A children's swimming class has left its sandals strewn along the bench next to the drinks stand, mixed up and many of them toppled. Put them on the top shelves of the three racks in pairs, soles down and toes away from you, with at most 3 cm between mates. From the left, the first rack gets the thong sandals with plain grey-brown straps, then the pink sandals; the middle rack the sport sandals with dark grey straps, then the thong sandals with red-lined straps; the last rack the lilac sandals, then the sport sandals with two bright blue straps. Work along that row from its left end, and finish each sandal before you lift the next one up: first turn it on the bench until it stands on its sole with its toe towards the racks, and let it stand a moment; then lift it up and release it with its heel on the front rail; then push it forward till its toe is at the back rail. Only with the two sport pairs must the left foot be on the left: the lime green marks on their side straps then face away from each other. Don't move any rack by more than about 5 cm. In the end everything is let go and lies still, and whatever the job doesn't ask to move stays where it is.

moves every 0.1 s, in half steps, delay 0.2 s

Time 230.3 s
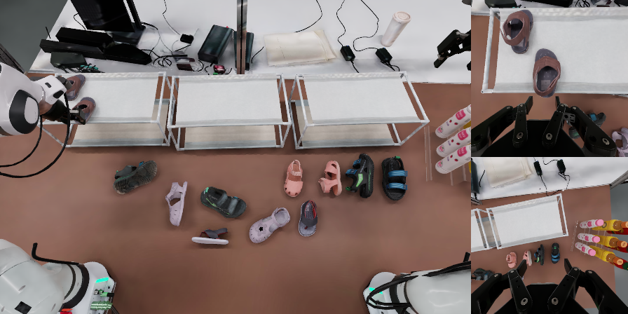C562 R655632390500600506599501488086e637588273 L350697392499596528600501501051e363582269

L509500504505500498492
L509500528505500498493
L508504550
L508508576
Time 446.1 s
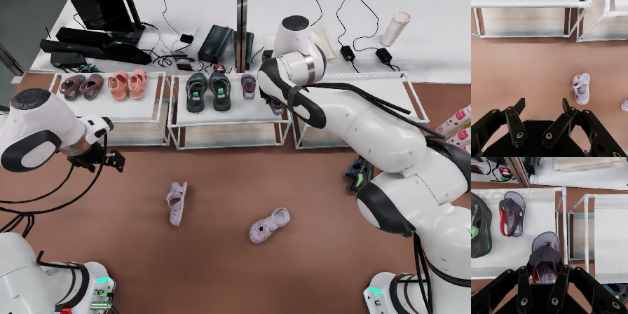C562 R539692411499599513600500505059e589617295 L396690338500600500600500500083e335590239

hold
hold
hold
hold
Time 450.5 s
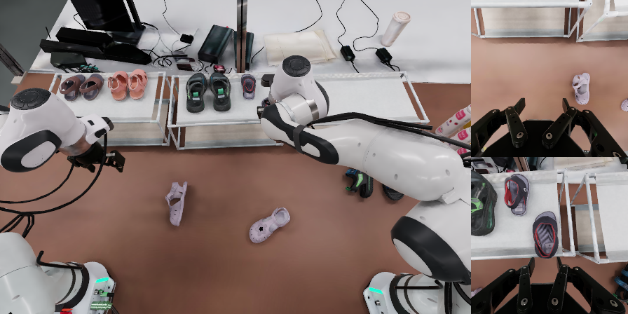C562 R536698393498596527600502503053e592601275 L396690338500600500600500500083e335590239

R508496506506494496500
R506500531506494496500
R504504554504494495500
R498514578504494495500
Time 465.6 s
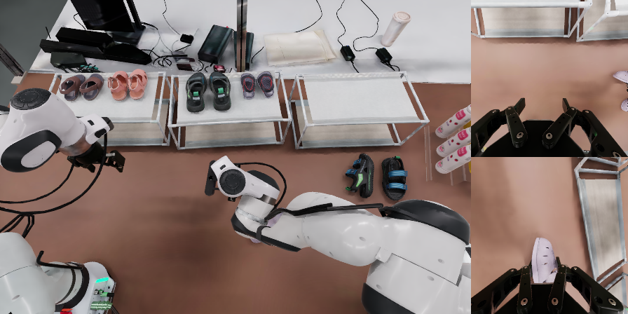C562 R504737347503593537527463589050e573610258 L396690338500600500600500500083e335590239

R640476539507596494490
R637480537507598494490
R632486539506598496490
R625488543507598494490
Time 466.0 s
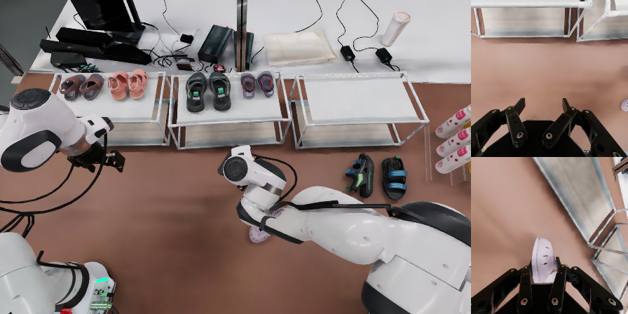C562 R524735354523591534563460566050e574610259 L396690338500600500600500500083e335590239

R619492547508598493490
R618494550506598492490e490530552
R596498545508586482490e477548556
R578500541508572473490
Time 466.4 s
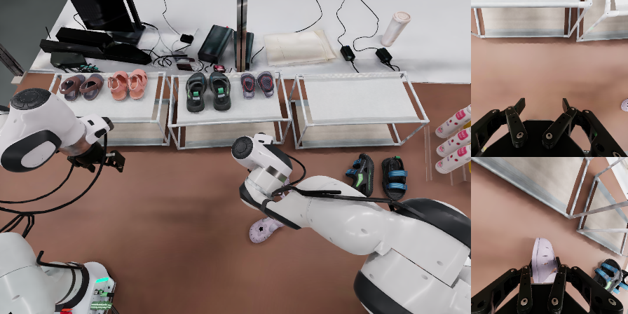C562 R542734359539590520585456529050e572613262 L396690338500600500600500500083e335590239

R541506527508550458490
R509514515507534446490
R489522510507520444490
R487524514508512447490
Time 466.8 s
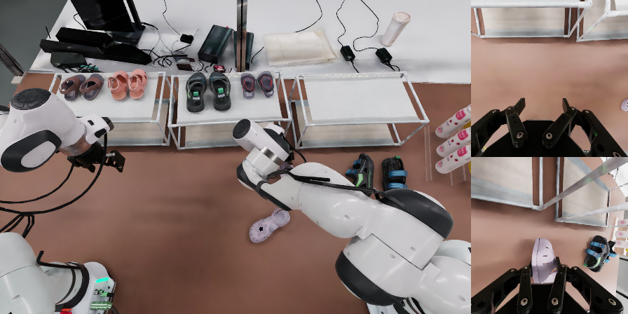C562 R551734362557582507582443505050e568623268 L396690338500600500600500500083e335590239

R496518523510508458490
R509504528511508470490
R515496531510508483490
R518496532510506491490
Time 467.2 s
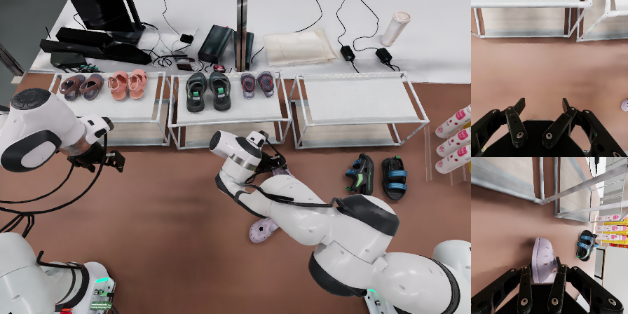C562 R547739360574567506567426504050e560638271 L396690338500600500600500500083e335590239

R519496531511506496524
R521494531511506496524
R521494531511506496524
R519494531511506496517
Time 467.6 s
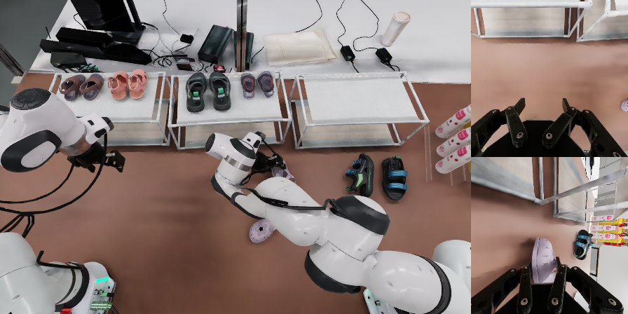C562 R547739360575566505565424504057e560642273 L396690338500600500600500500083e335590239

R515492524508504497500
R507490514505502498500
R501490503
R497492497
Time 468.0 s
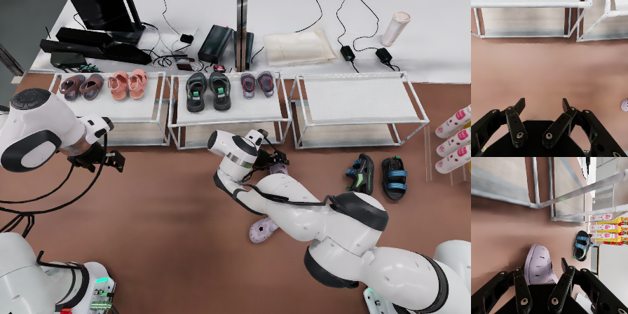C562 R550739365576564505565424499074e560643275 L396690338500600500600500500083e335590239

R499494493
R500496491
R501496492
R503494493
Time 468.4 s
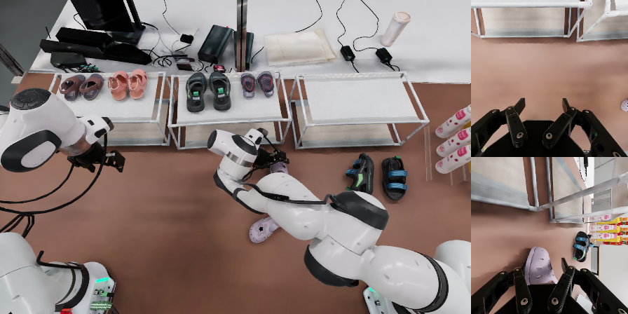C562 R549739365576564506564424498074e560643275 L396690338500600500600500500083e335590239

R494494493
R486494492
R462492492
R442490492
R425490495499500502500
R419496501
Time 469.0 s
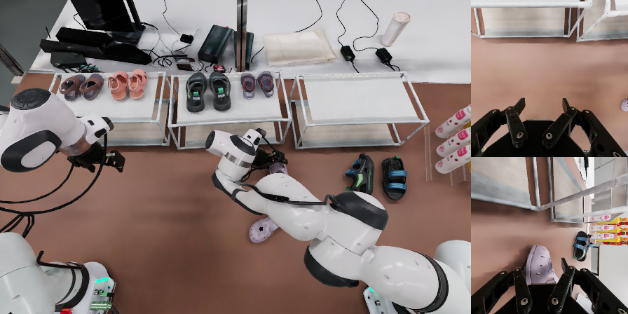C562 R545737363576565507565424499074e560644275 L396690338500600500600500500083e335590239

R430488506499500522505
R439478508496500538505
R465468495493502556510
R485468480490504557505
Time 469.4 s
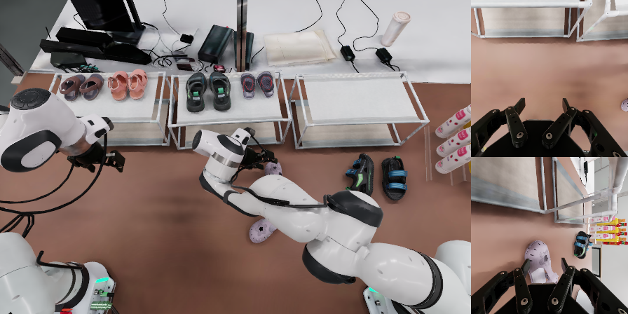C562 R534733364573568510568427499079e561644276 L396690338500600500600500500083e335590239

R507456455484502570505e575304450
R529466421479500576500
R534482410480498565500
R549492382477498571500
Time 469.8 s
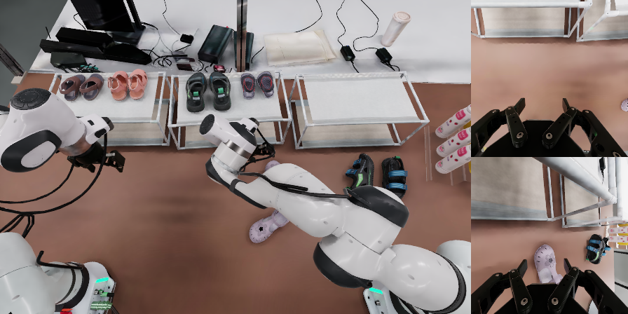C562 R531727367550586511587450499084e567627273 L396690338500600500600500500083e335590239

R550502373479496572500
R555508373481496572500
R551504391484498561500
R540498411486500546500
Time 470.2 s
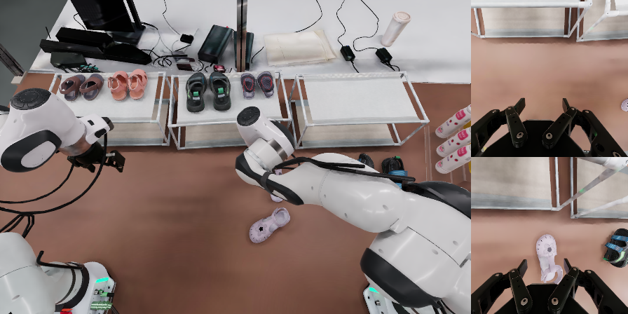C562 R537726356521598506598479503084e582605267 L396690338500600500600500500083e335590239

R520494441490500533500
R501492468495500522500
R493494486498500514500
R491498496497500512500
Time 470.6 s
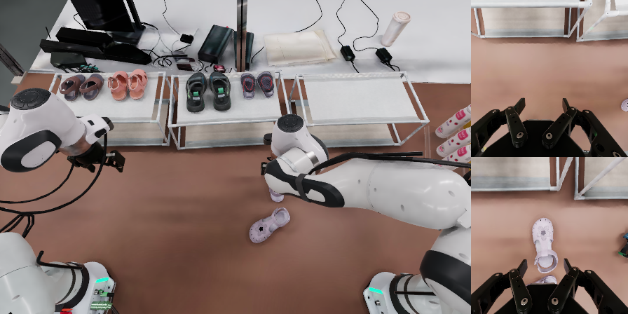C562 R543726345505600501600495504084e595595264 L396690338500600500600500500083e335590239

R492498499498500510500
R493498501498500510500
R497498503499500508500
R501496503
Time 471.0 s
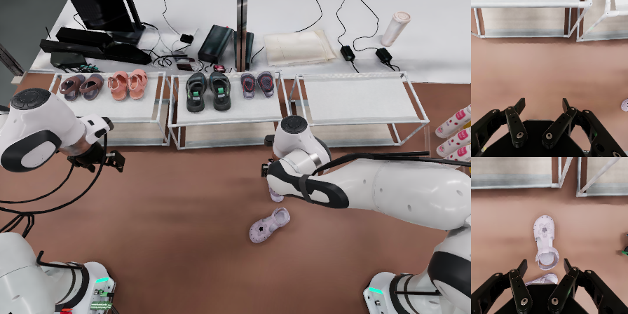C562 R542726344503600500600497504084e596594264 L396690338500600500600500500083e335590239

R503496503
R504496502
R502496501
hold
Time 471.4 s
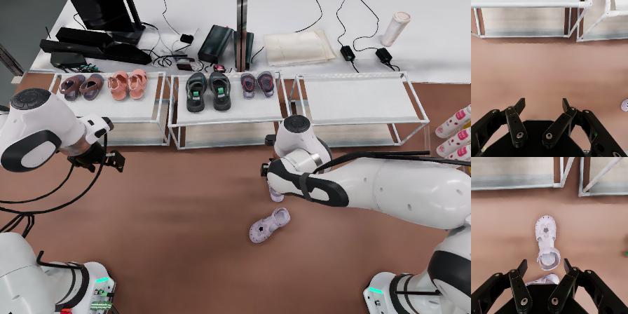C562 R541726345500600500600500504084e596594264 L396690338500600500600500500083e335590239

hold
hold
hold
hold
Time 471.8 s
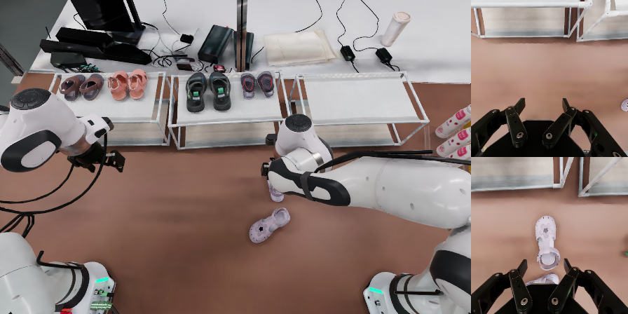C562 R542726345500600500600500504084e597593264 L396690338500600500600500500083e335590239

R502500495
R502500490
R505504478500496500500
R507506466500494500500
R506522452500492500500
R506536442503494499500
R503554444
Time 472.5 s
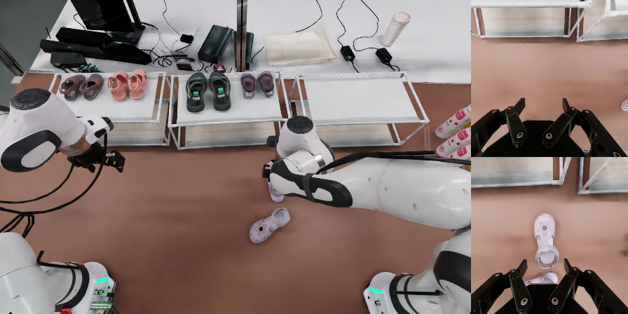C562 R543727341500600499600500505084e598593263 L396690338500600500600500500083e335590239

R502568451
R499570469
R499572488
R498564514
